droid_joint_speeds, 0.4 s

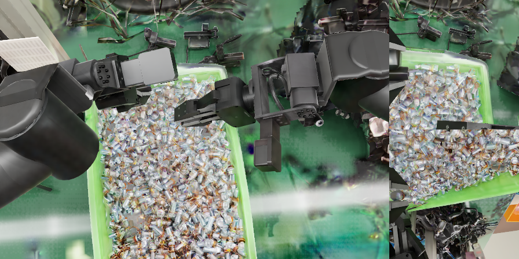R joints -39 -45 60 -98 32 -37 27, 366 11 180, 6 87 -50, 21 48 85, 15. L joints -47 44 -64 -123 -7 63 -53, 445 86 172, 29 -34 -89, -95 -5 -29, 38. Camera 159 29 860, 25 -4 -97, -16 -99 0

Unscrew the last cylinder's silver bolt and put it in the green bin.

[-0.09, 0.13, 0.15, -0.05, 0.06, 0.30, 0.55, 1.00, -0.92, -0.89, -0.85, 1.80, 0.00, -0.26, -0.76, 1.00]
